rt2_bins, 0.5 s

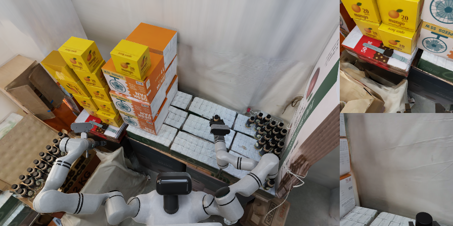R 501 -289 208, 94 -10 -33, -10 -99 0, 34. L 335 388 269, 43 1 -90, 1 -100 0, 46. Camera -141 -12 1303, 54 1 -84, -3 -100 -2

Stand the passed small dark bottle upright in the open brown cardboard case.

0 114 184 128 128 128 195 255 129 78 130 128 127 66 71
